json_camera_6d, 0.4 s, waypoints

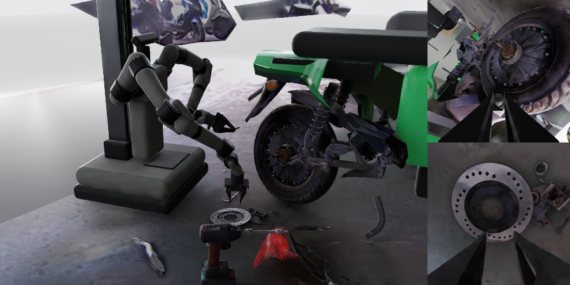R 93 250 1820, -4 93 37, 100 6 -3, 38. L 88 -61 1960, 88 39 -27, 11 38 92, 15. Camera 956, 0 -94 -34
{"right": {"position": [0.093, 0.250, 1.820], "rotation": [0.045, -0.368, 0.929, 0.998, 0.058, -0.025], "gripper": 0.038}, "left": {"position": [0.088, -0.061, 1.960], "rotation": [-0.458, 0.841, -0.288, 0.113, 0.377, 0.919], "gripper": 0.015}}

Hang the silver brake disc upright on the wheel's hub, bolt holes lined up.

{"right": {"position": [0.082, 0.272, 1.835], "rotation": [-0.114, -0.328, 0.938, 0.993, -0.053, 0.102], "gripper": 0.038}, "left": {"position": [0.089, -0.063, 1.958], "rotation": [-0.465, 0.836, -0.292, 0.115, 0.384, 0.916], "gripper": 0.010}}
